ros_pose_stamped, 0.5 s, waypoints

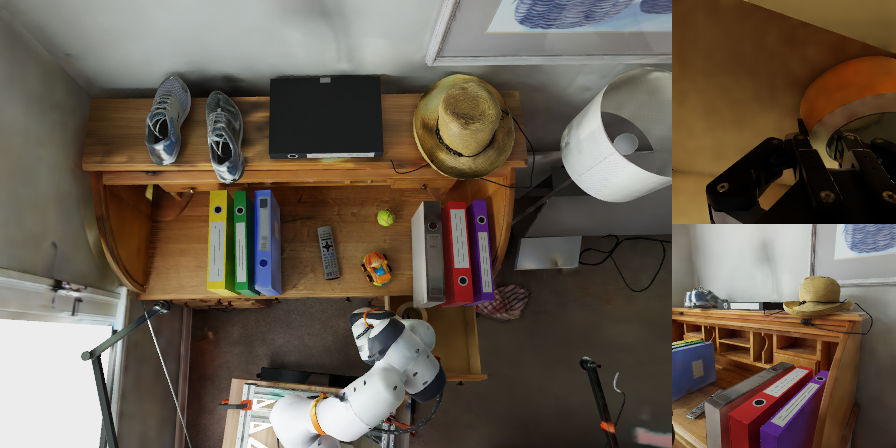R 326 -340 43, 17 -38 -91, 92 40 0, 24. Camera 261 -41 1794, 24 3 -97, 10 -99 0
pose: {position: {x: 0.3260, y: -0.3397, z: 0.0433}, orientation: {x: 0.534, y: 0.817, z: -0.116, w: 0.181}}
gripper: {position: 0.0238}

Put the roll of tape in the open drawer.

pose: {position: {x: 0.3405, y: -0.3421, z: 0.0452}, orientation: {x: 0.526, y: 0.820, z: -0.119, w: 0.190}}
gripper: {position: 0.0000}
